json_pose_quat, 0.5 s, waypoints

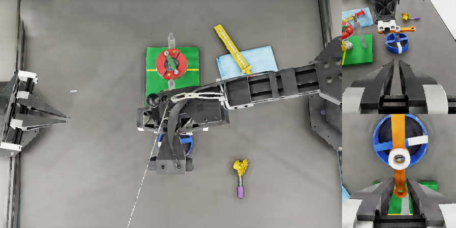R -36 -6 90, 0 -3 -100, 2 100 -3, 14. L -39 225 212, -14 -92 -36, -99 15 1, 5. Camera -152 -14 805, 20 2 -98, -1 -100 -3
{"right": {"position": [-0.036, -0.006, 0.090], "rotation": [0.001, -0.010, -1.000, 0.016], "gripper": 0.014}, "left": {"position": [-0.039, 0.225, 0.212], "rotation": [0.430, 0.541, -0.623, 0.367], "gripper": 0.005}}

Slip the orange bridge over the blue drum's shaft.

{"right": {"position": [-0.037, -0.006, 0.075], "rotation": [0.001, -0.005, -1.000, 0.011], "gripper": 0.000}, "left": {"rotation": [0.429, 0.541, -0.623, 0.367], "gripper": 0.004}}
